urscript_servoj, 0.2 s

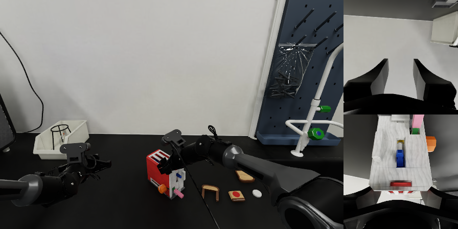R joints 26 125 -101 32 31 -42, 501 -3 121, 53 53 -66, -72 70 -1, 74. L joints -9 108 -54 -31 -32 18, 506 289 136, 97 11 -23, -12 99 -4, 36. Camera -1 -16 531, 92 0 -39, 0 -100 0
servoj([0.4541, 2.1818, -1.7601, 0.5663, 0.5381, -0.7290]) # right
rq_move(35) # right
servoj([-0.1514, 1.8806, -0.9383, -0.5367, -0.5667, 0.3184]) # left
rq_move(147) # left

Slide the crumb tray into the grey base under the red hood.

rq_move(159) # right
servoj([-0.0994, 1.9420, -1.0192, -0.4513, -0.4950, 0.2867]) # left
rq_move(145) # left
